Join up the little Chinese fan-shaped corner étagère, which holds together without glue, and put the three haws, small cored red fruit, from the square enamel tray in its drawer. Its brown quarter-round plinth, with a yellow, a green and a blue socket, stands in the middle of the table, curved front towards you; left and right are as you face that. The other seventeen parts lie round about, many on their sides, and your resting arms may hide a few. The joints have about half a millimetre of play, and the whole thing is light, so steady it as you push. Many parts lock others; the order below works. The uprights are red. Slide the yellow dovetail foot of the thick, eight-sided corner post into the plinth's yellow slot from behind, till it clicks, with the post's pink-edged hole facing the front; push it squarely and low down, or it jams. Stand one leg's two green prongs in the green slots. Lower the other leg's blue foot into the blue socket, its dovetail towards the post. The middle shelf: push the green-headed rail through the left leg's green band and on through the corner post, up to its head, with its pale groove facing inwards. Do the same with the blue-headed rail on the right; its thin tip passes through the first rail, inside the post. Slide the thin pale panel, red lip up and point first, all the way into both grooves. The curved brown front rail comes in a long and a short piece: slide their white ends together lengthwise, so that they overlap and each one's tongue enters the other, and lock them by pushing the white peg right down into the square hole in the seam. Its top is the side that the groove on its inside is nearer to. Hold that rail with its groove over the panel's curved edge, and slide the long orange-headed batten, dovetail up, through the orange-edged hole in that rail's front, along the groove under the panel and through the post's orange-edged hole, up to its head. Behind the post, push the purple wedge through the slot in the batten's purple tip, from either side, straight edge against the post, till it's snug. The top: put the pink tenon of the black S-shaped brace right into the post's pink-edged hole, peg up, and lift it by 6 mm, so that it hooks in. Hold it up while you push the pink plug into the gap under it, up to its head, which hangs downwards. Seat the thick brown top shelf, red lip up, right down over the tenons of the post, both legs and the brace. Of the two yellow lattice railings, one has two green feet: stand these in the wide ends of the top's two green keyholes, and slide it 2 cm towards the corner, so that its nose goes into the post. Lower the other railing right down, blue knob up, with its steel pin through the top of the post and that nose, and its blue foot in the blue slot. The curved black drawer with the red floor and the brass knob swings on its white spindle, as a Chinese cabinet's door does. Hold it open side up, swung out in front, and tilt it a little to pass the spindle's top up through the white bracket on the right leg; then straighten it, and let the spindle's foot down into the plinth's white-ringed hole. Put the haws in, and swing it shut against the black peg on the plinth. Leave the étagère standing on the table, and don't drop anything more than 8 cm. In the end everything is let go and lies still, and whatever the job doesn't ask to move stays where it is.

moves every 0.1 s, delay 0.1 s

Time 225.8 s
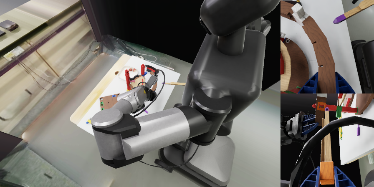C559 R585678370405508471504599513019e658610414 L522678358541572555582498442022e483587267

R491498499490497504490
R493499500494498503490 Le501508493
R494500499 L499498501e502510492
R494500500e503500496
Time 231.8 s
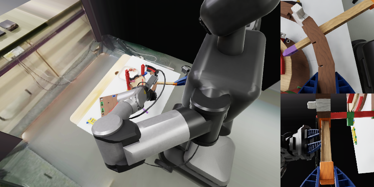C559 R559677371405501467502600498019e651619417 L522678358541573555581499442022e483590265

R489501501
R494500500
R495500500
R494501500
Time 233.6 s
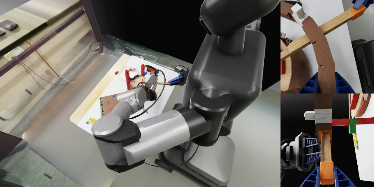C559 R548678372405501467502600499019e647623418 L522678358541573555581499442022e483590265

R493501500
R493501500
R492501500
R495501500
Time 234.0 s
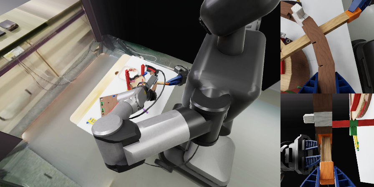C559 R546678372405501467502600499019e647624418 L522678358541573555581499442022e483590265

R498501500
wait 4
R499500500 L500501500
L500501500500500500514
L500500500500500500514
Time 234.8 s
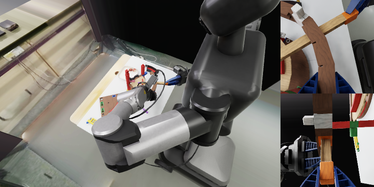C559 R545678372405501467502600499019e646624418 L522678358541573555581499442023e483590265

L500500500500500500512
hold
hold
hold
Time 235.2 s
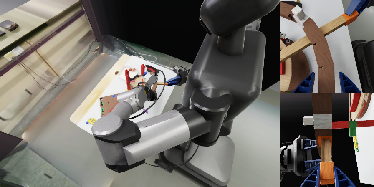C559 R545678372405502467502600499019e646624418 L522678358541572556581499442035e484590264

hold
L494490491
L488479482
L486480483
R511502498 L493490492
R522504496500502500490 L498498497
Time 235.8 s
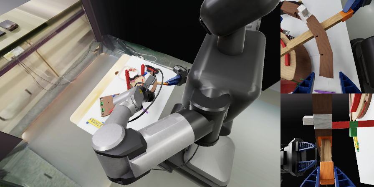C559 R545677372405501468501600498019e646624418 L518671353541573556581499442035e486587257

R531515495
R533521495500502499490
R526520497
R522525498501502499490
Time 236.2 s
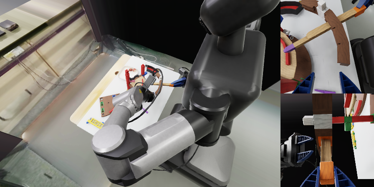C559 R555682371405500470501600498019e649625414 L518671352541572556581499442035e486586257

R520530500501503500490
R517528499
R507529502500502499490
R500534506500503500490
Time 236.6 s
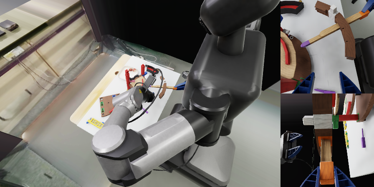C559 R562692372404500474501600499019e648631408 L518671352541573555581499442035e486586257

R498530504
R487522505501502499490
R478517507
R475513508500502500490
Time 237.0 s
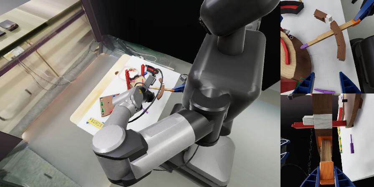C559 R559702374403501477501600499019e642638403 L518671352541573555581499442035e486586257

R486508505
R489504503
R488503503
R485501503500501500490e497503497
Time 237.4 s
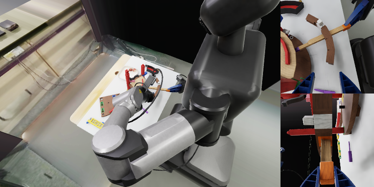C559 R553705376402501478501600499019e638642403 L518671352541573555581499442035e486586257

R488500502e498503496
R491499502
R493499501
R494498501
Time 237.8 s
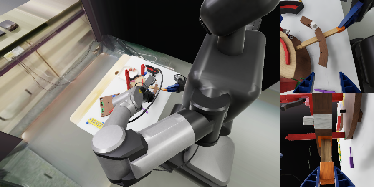C559 R548705377402500479501600498019e637642402 L518671352541573555581499442035e486586257

R495500502
R494500501
R494499501
R496499501
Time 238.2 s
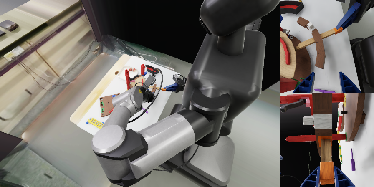C559 R545704377402500479500600498019e636642403 L518671352541573555581499442035e486586257

hold
hold
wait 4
R500499500
R499498500501500501490
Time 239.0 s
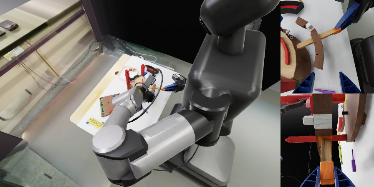C559 R545704378402500479501600499019e636642403 L518671352541573555581499442035e486586257

R498498500
R498497500
R495498500
R493499501
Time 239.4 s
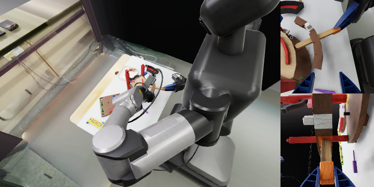C559 R544703378402500479500600499019e636642404 L518671352541573555581499442035e486586257

R493500501
R493499501
R492500501
R492499501
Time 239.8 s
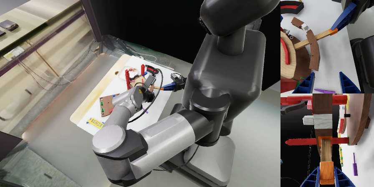C559 R541703379402500479500600500019e635642404 L518671352541573555581499442035e486586257

R495500500
R498500499
hold
hold
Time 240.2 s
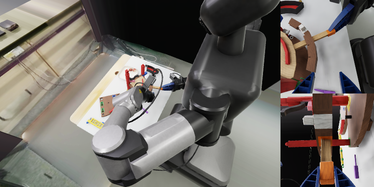C559 R540703379402500479500600500019e634643405 L518671352541573555581499442035e486586257

hold
R494500500
R489500502
R487499503
R489500502
R491500501
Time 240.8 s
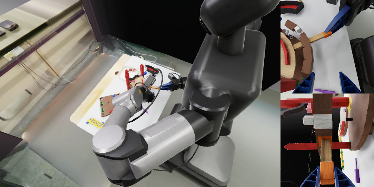C559 R536703379402500479500600500019e633644405 L518671352541573555581499442035e486586257

R495500501
R495500501
R494500501
R493500501
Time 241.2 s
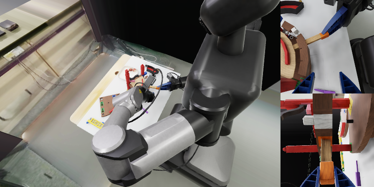C559 R534703380402500479500600500019e632644405 L518671352541573555581499442035e486586257

R493500501
R496500501
hold
hold
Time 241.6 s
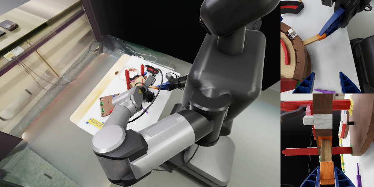C559 R532703380402500479500600500019e630644405 L518671352541573555581499442035e486586257

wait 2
R498500500
R496500501
R494500501
R494500501
R494500501
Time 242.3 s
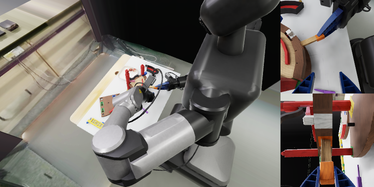C559 R530703380402500479500600499019e630645406 L518671352541573555581499442035e486586257

R494500501
R497500501
hold
hold
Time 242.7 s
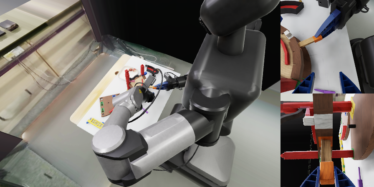C559 R528702381402500479500600499019e629645406 L518671352541573555581499442035e486586256

hold
L491502492500498500465
L483503483501497500465
L472507488501496499480
L467509497501496499500
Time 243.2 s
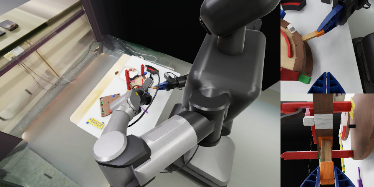C559 R528703381402500479500600499019e629645406 L513672348540572557583499443001e488587253

L465509503501496500500
L468510507
L468510511501498499500
L468510514501497499500
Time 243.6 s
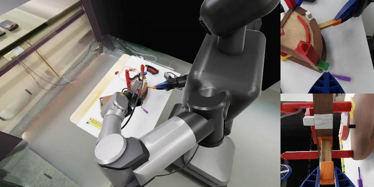C559 R528703381402500479500600499019e629645406 L499676349537571559585500447000e488592254

L469511516
L471510518501498499500
L471510519
L472511520501498500500
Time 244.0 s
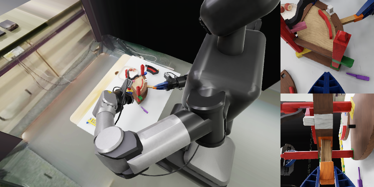C559 R528703381402500479500600499019e629645406 L486680356536570561586499450000e485598261

L474511523501498500500
L475511523501498499500
L477511526501498499500
L479511528501498500500
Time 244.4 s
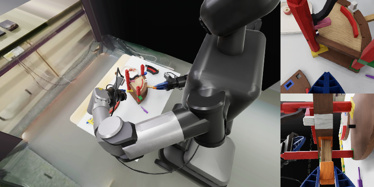C559 R528703381402500479500600499019e629645406 L475685364535569563588499452000e484606272

L481510530501498500500
L486510533502497500500
L491511536502497500500
L495511534
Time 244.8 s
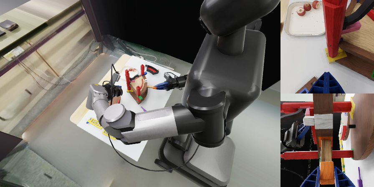C559 R528703381402500479500600499019e629645406 L468690376532568565590500456000e485612286

L497505522
L503503518501499499500
L506503517
L510503519501499500500
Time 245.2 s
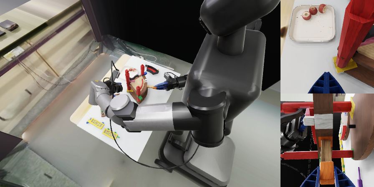C559 R528703381402500479500600499019e629645406 L468693384532568566590499457000e488616297

L505502514
L507503507
L508504505
L508504503
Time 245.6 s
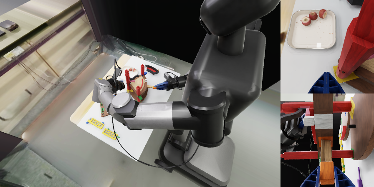C559 R528703381402500479500600499019e629645406 L470694389531567568591500458000e489617299

L507504501
L505504501
L506504502
L506504502
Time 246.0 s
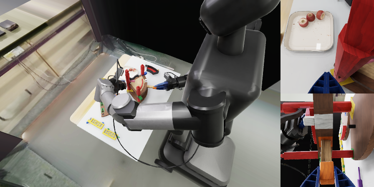C559 R528703381402500479500600499019e629645406 L473695390531567568591500458000e489618299

L506503502
L502502501
hold
hold
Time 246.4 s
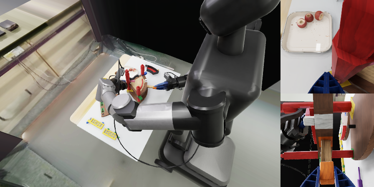C559 R528703381402500479500600499019e629645406 L474696391531567567591500458000e489618298

L502501500
L502501500
hold
hold
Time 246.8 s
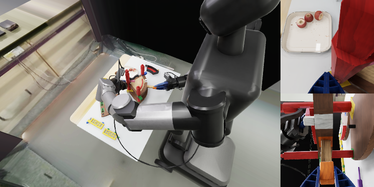C559 R528703381402500479500600499019e629645406 L474696391531567567591500458000e489618298

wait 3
R497500500
R494501501
R495501501
R495500501
R493500501
R494501501
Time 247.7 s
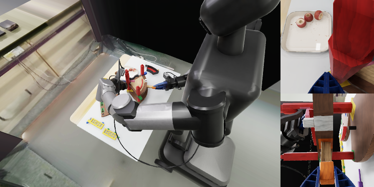C559 R527703381402499479500600500019e628646406 L474696391531567567591500458000e489618298

R497501500
hold
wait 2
R495500501
R491500502
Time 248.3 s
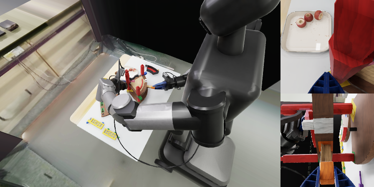C559 R525703381402499479499600499019e627646406 L474696391531567567591500458000e489618298

R488500502
R488500502
R489500502
R490500502
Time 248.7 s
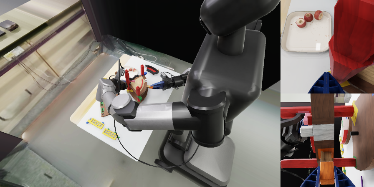C559 R521703382402499479500600499019e624647406 L474696391531567567591500458000e489618298

R492500501500499500490
R493500501
R493501501
R493501500
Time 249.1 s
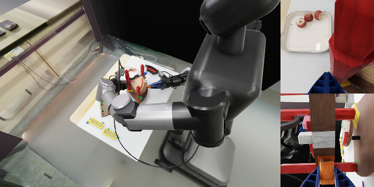C559 R518703383402499479500600499018e622647407 L474696391531567567591500458000e489618298

R494500500
R496500500
R498500499
hold
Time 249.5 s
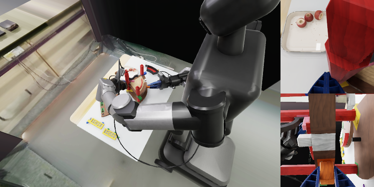C559 R516703383402499478499600500018e621647407 L474696391531567567591500458000e489618299

hold
R500501500 L488494495
L475487490
L478488495
R500501500500500500514 L489492496500503503540
R500501500500500500512 L495495492499508505540
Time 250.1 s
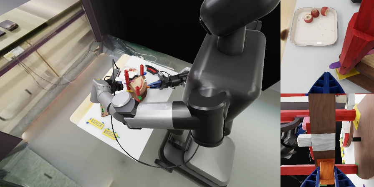C559 R516703383402499478499600499019e621647407 L468694387531568567590500457005e489617300

R515500503500500500510 L491494485499511509533
R530499505 L492495480499514511513
R524501504 L494497486499508507500
R509500500 L498497486498508507500
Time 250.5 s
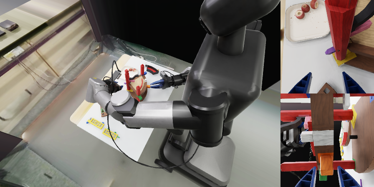C559 R522703385402500479500600499030e624646407 L465692381533572560582509444043e488614299

R501498499 L502498480498513510500
R501498499 L502498475498515512500
R501498499 L506499474498515512500
R501498499 L510500474498515512500
